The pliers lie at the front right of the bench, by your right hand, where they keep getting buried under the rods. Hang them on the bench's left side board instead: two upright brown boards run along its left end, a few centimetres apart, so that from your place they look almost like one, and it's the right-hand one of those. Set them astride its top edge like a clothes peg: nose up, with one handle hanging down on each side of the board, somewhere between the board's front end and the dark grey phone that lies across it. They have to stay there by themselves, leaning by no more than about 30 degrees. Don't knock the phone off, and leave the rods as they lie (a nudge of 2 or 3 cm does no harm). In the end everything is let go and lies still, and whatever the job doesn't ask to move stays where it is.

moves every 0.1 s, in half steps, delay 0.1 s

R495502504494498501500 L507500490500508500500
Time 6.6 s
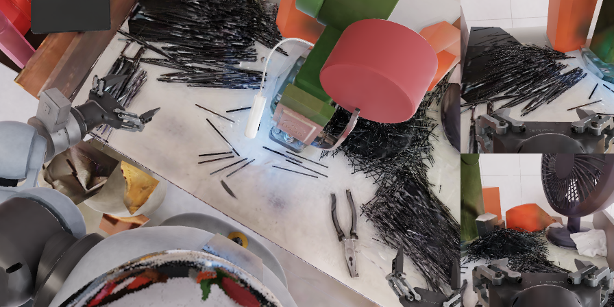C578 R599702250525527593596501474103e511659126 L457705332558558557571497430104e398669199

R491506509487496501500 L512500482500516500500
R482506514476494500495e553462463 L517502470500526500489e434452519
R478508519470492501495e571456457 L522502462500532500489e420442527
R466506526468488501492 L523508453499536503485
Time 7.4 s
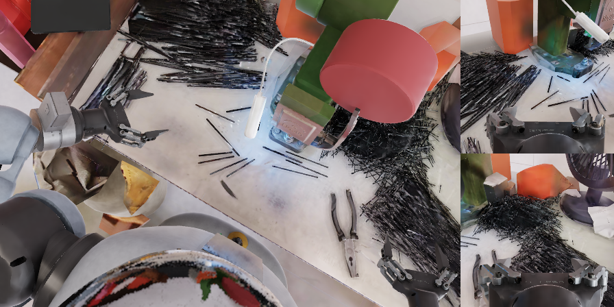C578 R592708255517560578598496482093e533652120 L467704317577557529536499407083e380659209

R474500525470488501500e675448498 L533502452501536502492
R473502523470488501494e758360507 L541500449501536502489
R466512513467486500495 L546500446501536502492
R475510503478490499500 L531500466501522502494
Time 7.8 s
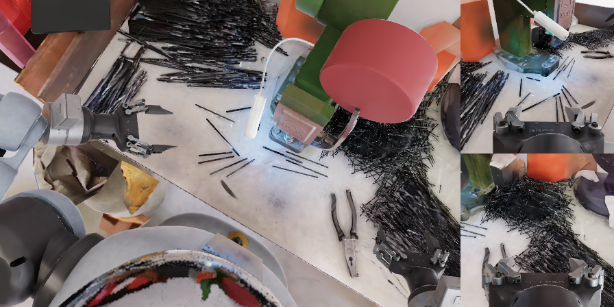C578 R587709260510578561599495490085e571638124 L476704306581558506508499400069e373656220

R481506502482492499500e606424555 L534498467501518502493
R481508502477494502500e617416579 L546498455501524502494
R483504506479492498500 L547496457503524501500
R484504503482494499494 L547498457501522502494
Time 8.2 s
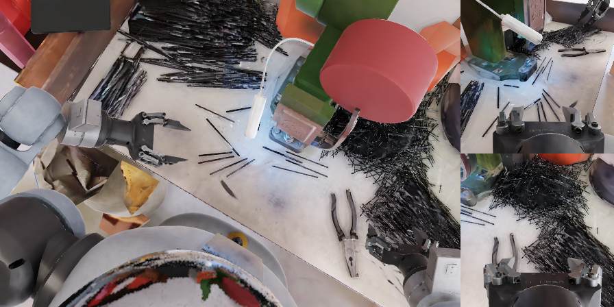C578 R584710260508585552600495494084e595622136 L483704299581559496495500400063e370656228

R479506498478494501494 L551498453502522504495
R480506500478492499495 L557496450502524504500
R473514499484498498495 L559496451501522502500
R482510495491500500500 L536496473503512501500
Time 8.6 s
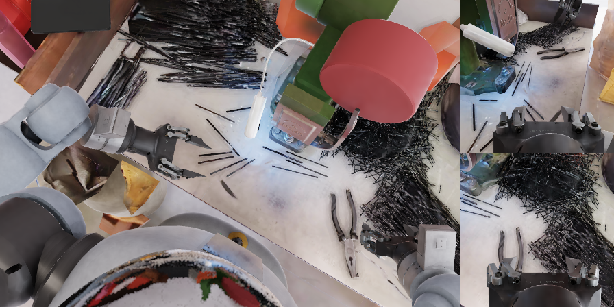C578 R580712260507592540600494497078e608613150 L493704290577561484480500402058e368657238

R492502501 L513496490
hold
hold
hold
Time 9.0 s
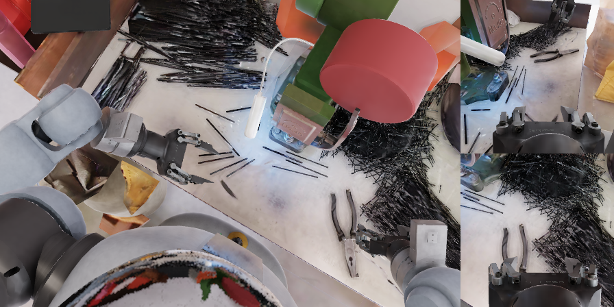C578 R578713260507592538600493498075e611612156 L496704287577562482477501403058e368658244

hold
R494500496494498501495 L514500487501504502492
R490502493487496501495 L529500476501508502492
R487500495484492503500 L545498464501514502494
R490500493478492501500 L554498458500516504500
R499498498483494497500 L545496464502514504500
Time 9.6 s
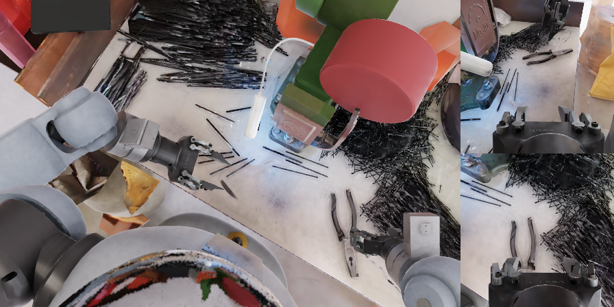C578 R574714258503596528600496501071e614608164 L502705282574564477471500404050e369661251

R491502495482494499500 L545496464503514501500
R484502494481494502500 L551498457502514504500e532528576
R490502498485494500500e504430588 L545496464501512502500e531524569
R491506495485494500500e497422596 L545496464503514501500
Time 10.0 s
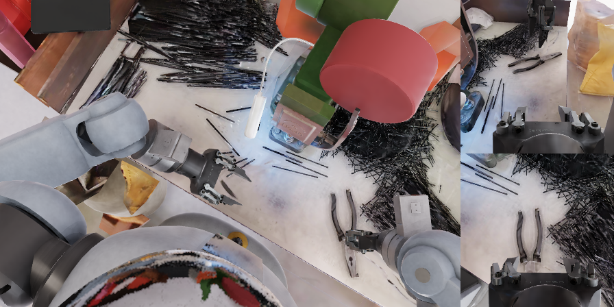C578 R571714256501599515600498506071e618598180 L512705274570566471462500408050e375666265

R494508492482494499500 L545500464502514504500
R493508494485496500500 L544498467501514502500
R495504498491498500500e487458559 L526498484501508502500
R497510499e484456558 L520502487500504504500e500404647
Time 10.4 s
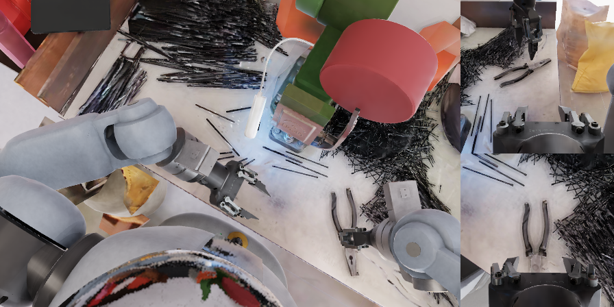C578 R569716255500600505600499509071e617587196 L520704267566566465453500412050e382670278

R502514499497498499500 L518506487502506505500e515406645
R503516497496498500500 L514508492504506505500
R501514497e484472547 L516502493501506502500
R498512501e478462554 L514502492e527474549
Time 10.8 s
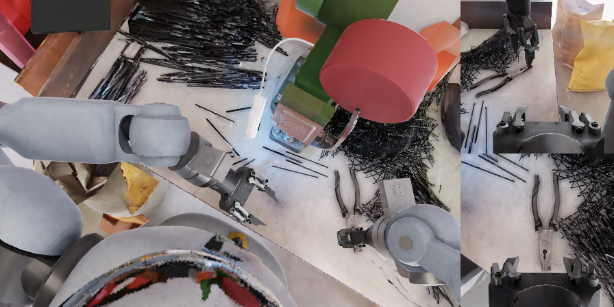C578 R568719255500600502600500510071e615581206 L524704263563568462450499414050e385657300

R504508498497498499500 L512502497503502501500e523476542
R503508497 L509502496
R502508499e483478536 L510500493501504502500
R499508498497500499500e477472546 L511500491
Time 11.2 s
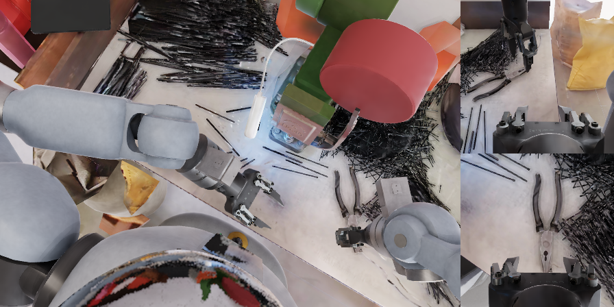C578 R567721255499600501599501510071e612577212 L526704261562569462448499415050e389653307

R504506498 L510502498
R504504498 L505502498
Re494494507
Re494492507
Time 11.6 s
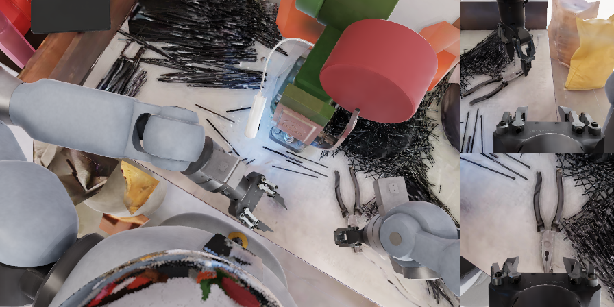C578 R568722254500600500599500510071e609575217 L527704261561569462448499415050e392652310

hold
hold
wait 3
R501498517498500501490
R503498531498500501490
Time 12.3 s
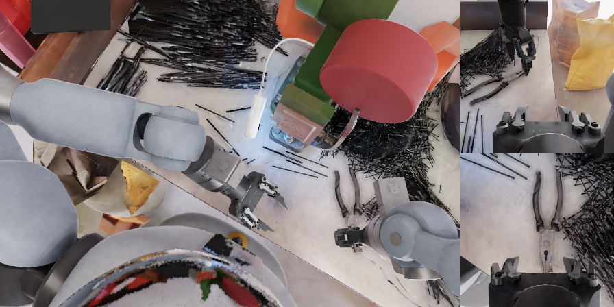C578 R568721255500600500599500510069e608574219 L527704261561569462448499415050e392652310

R507498554502500499491
R505500555e470482555
R504500544e465476553
R508510533
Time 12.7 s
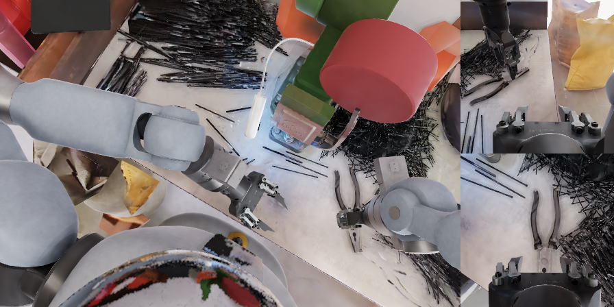C578 R568721264500600500599500510060e605572226 L527704261561569462448499415050e392652310

R506518524499502498500
R500520520
R499518512e484502533
R500518504e483500530
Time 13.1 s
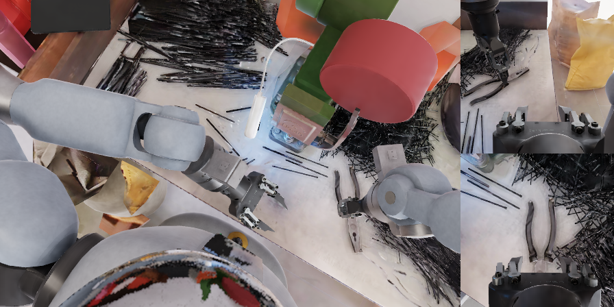C578 R569724269501600500600499509059e602572232 L527704261561569462448499415050e392652310

R503518497
R501516497
R498516496
R499516498
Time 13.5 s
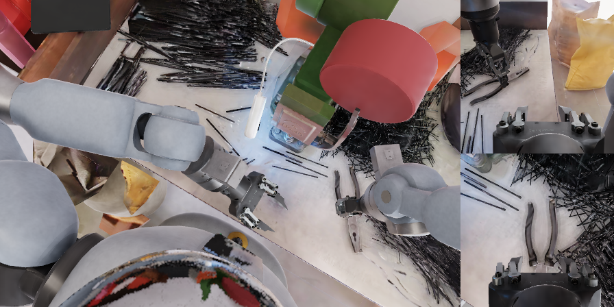C578 R570727269501600500600499509059e601573236 L527704261561569462448499415050e392652310

R499514498e490504518
R501508497498500501460e491498513
R501504497498500501460
R502500499500500500460
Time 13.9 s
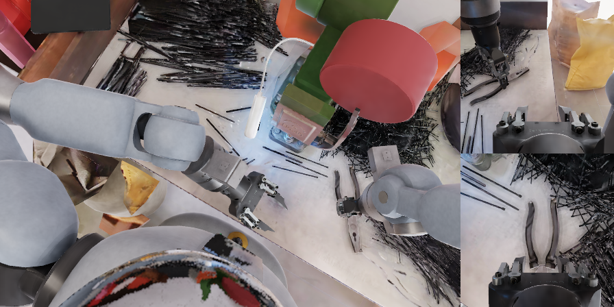C578 R569729269500600500600500509046e600574239 L527704261561569462448499415050e392652310

R499500498500500500460
R499500498500500500460
R499500498500500500460
hold
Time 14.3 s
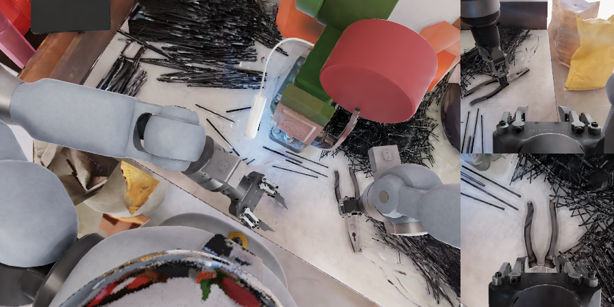C578 R569729269500600500600500509043e600573238 L527704261561569462448499415050e392652310

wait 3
R501484493
R501470488
R482450475500488500490
R462438460500480500490
R446454452501476502490
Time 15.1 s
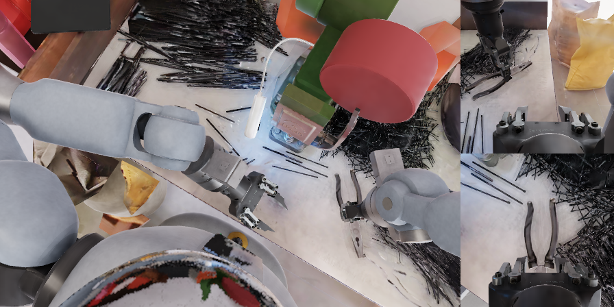C578 R567720264501600499599499516044e598568234 L527704261561569462448499415050e392652310

R442478454501474502490
R442490458498476501490e475484522
R461494476500484500490e475486522
R470496483500488500490
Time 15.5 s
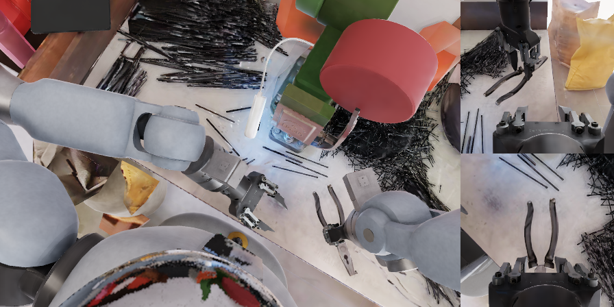C578 R557718256500600499595500530044e595563234 L527704261561569462448499415050e392652310

R473496484500488500490
R470496483500488500490
R474498485500490500490
R477500488501490502490
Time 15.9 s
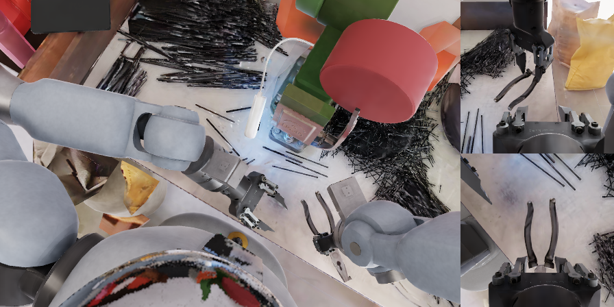C578 R552717253501600499593499537044e593562236 L527704261561569462448499415050e392652310

R482500490501492502490
R485500491500494500490
R485500491
R483498492500494500490
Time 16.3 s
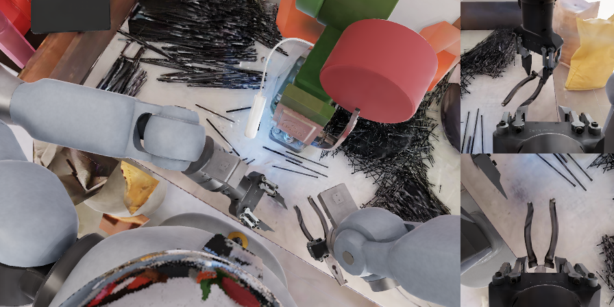C578 R550717251501600500591499541044e592563238 L527704261561569462448499415050e392652310

R485498491500494500490
R489500496500472500490e504506500
R496500500500450500490e499502503
R496500500499430503490
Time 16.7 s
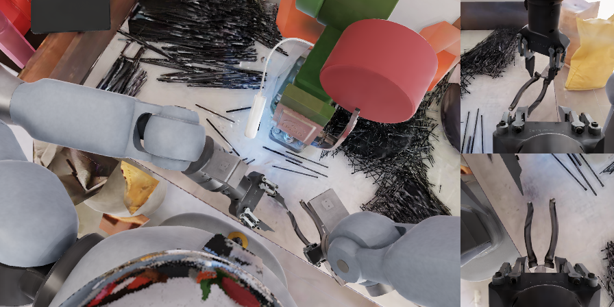C578 R547717250501600500584499555044e591563239 L527704261561569462448499415050e392652310

R500500500500416500490
R504500500499406498490
R504500500499400498490
R507500501499400498490
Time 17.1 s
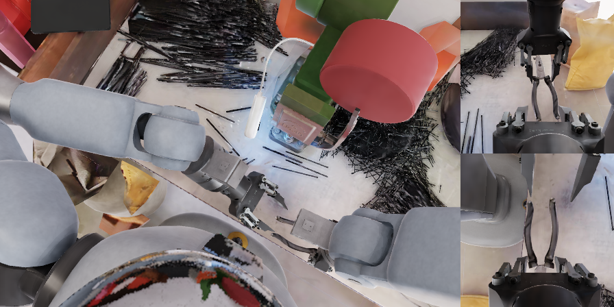C578 R546717250500600500533500594043e586560242 L527704261561569462448499415050e392652310

R504500500499400498490e476488511
R504500500501398497490e493496503
R499500503501400502490
R499500498498398501490
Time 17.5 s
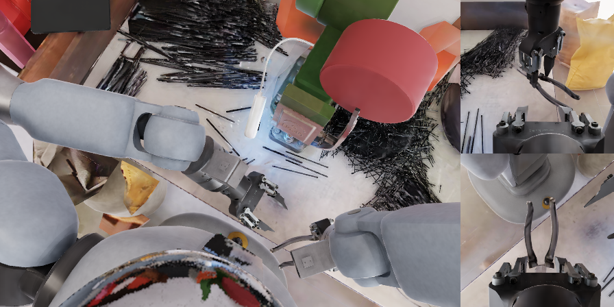C578 R545717250499600501450499587043e579557246 L527704261561569462448499415050e392652310

R509498500501398497490e485494507
R507500501501398497490e511504495
R496500502500400500490
R496500500500398500490
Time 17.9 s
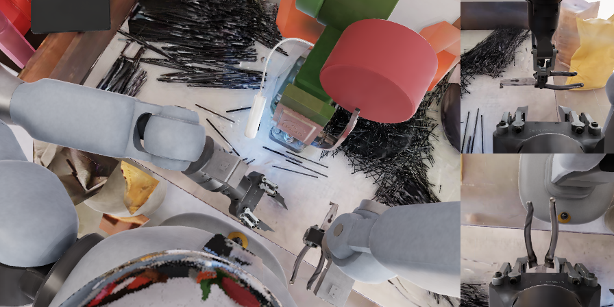C578 R546717249499600501404499527043e575555247 L527704261561569462448499415050e392652310

R502500499499398498490e511504495
R504500498499398498490e541512484
R493500503501400502490
R496500500500408500490
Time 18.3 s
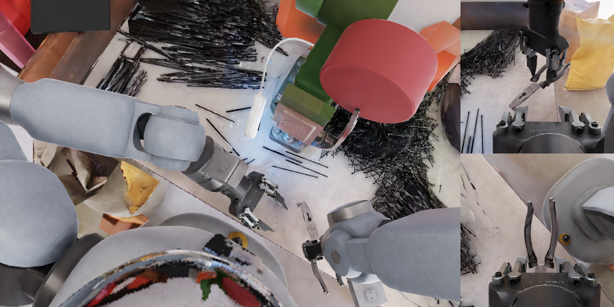C578 R546717249500600501408500461043e575555248 L527704261561569462448499415050e392652310

R503500497499416498490e527510488
R504500500500436500490e557518475
R493500503499456503490
R496500502498476501490
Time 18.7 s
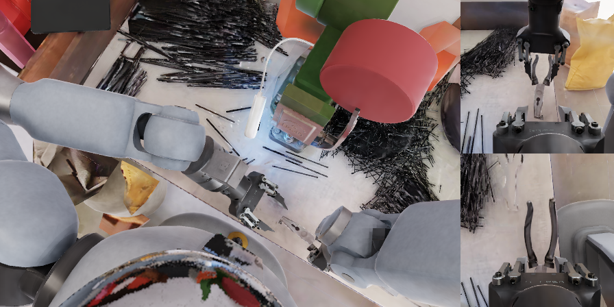C578 R547717248500600500443500418043e578556246 L527704261561569462448499415050e392652310

R500500504500494500490e516508493
R500500504e522508490
R495500504
R497500503
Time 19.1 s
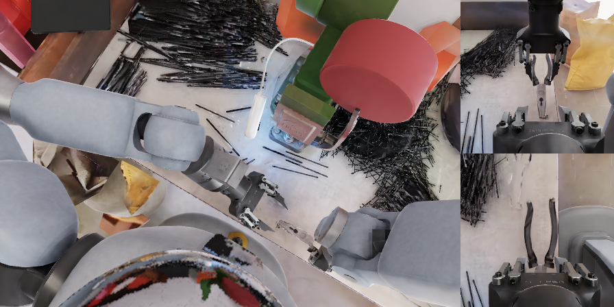C578 R547717248500600499448499415043e579557246 L527704261561569462448499415050e392652310

hold
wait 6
L511514495500502500494
L523528488500502500494
Re546522480 L533542481500500500495
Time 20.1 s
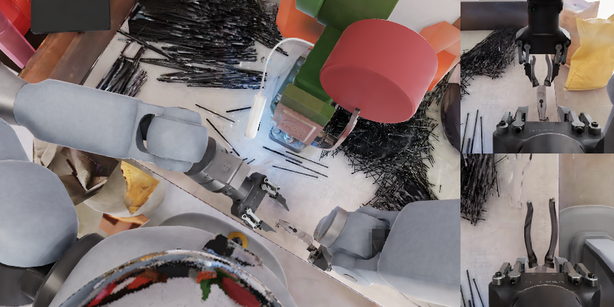C578 R547717249500600500448499415043e580557245 L529706260561569461447499415047e394654311

Re556528473 L539550478
R494502501 L532544479
R498500501 L526538484e537514514
L519528489e532504517
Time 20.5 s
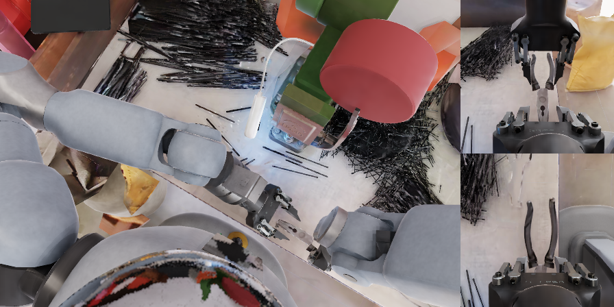C578 R547717248500600500448499415043e587561242 L537715255561569461447499415044e403661313

Re516508491 L515520493
Re516508491 L507510497500500500460
L504502498500500500460
L502500499500500500466
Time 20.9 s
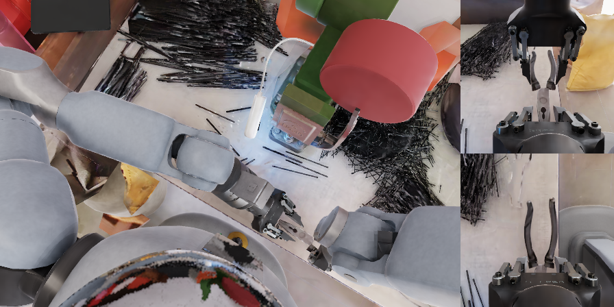C578 R547717248500600499448499415043e588561241 L539718255561569462447500415023e406662314

L499500498500500500478
L499500498500500500478
L499500498500500500478
R498500501500500500528
R498500501500500500528
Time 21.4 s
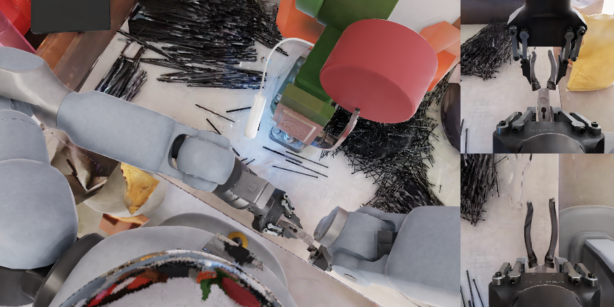C578 R547717249500600500448499415044e588561241 L539718255561569462447500415023e406662314

R500500500500500500525
R501502497500500500509 L501496497
L502496499
R500500496
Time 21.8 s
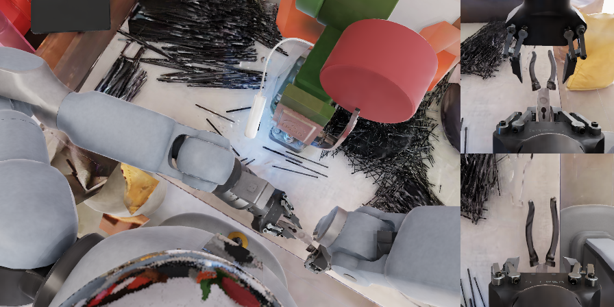C578 R547717249500600500448500415070e588561241 L538718255561569462447499415023e406661314

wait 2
R506496495500500500507 L487492510502502499490
R510490493500500500507 L472490521504504500490
R514484492500500500506 L458484539509506500490e468436521
R516480491 L451480542512508501490e461424520
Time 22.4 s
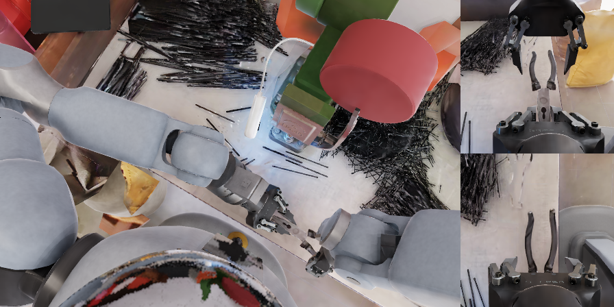C578 R547715248499600500448500414076e589560239 L534717258560571462446501416023e403657315

R514484492 L457484537510508502490
R514484492 L457482532510508502490
R516482491 L450482540510508502490
R514484492 L455484538509506500490
